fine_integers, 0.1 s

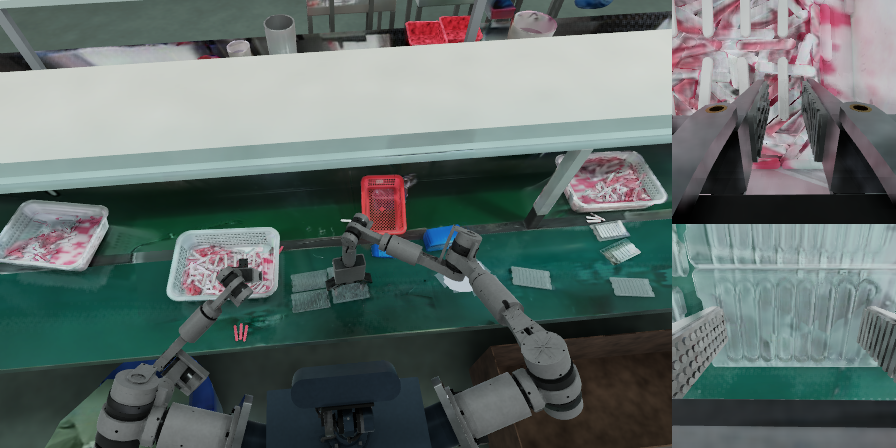R 455 -60 9, 0 -1 -100, 10 -99 1, 81. L 507 266 62, 43 -2 -90, -4 -100 0, 22. Camera -144 17 1295, 56 -4 -83, -8 -100 -1
45484,-5961,945,31300,1565,39,8060,50658,26600,6228,30511,-607,6951,2214

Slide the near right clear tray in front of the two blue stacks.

45465,-5972,855,31265,1582,28,8060,50769,26611,6034,30502,-624,6921,2164
